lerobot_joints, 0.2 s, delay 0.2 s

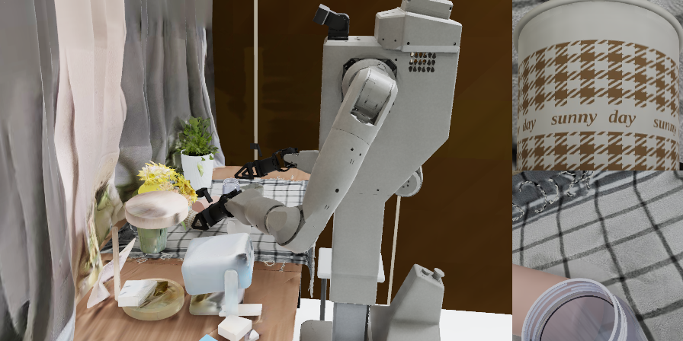R joints 30 8 -9 125 -14 -29 2, 442 -258 143, 92 -3 -39, -16 -94 -31, 89. L joints 25 28 -66 -93 56 19 -36, 566 -51 27, 74 -32 -59, -39 -92 1, 60. Camera 115 1728 897, 13 -93 -34, -99 -13 0
{"right_j1.pos": 29.7, "right_j2.pos": 8.3, "right_j3.pos": -8.8, "right_j4.pos": 125.2, "right_j5.pos": -14.5, "right_j6.pos": -29.4, "right_j7.pos": 1.5, "right_grip.pos": 99, "left_j1.pos": 25.4, "left_j2.pos": 27.9, "left_j3.pos": -66.4, "left_j4.pos": -92.5, "left_j5.pos": 56.0, "left_j6.pos": 19.2, "left_j7.pos": -36.3, "left_grip.pos": 67}

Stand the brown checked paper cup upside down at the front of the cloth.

{"right_j1.pos": 29.6, "right_j2.pos": 8.4, "right_j3.pos": -8.4, "right_j4.pos": 125.1, "right_j5.pos": -14.2, "right_j6.pos": -29.4, "right_j7.pos": 1.3, "right_grip.pos": 99, "left_j1.pos": 26.1, "left_j2.pos": 31.2, "left_j3.pos": -68.1, "left_j4.pos": -97.3, "left_j5.pos": 51.8, "left_j6.pos": 19.5, "left_j7.pos": -35.9, "left_grip.pos": 63}
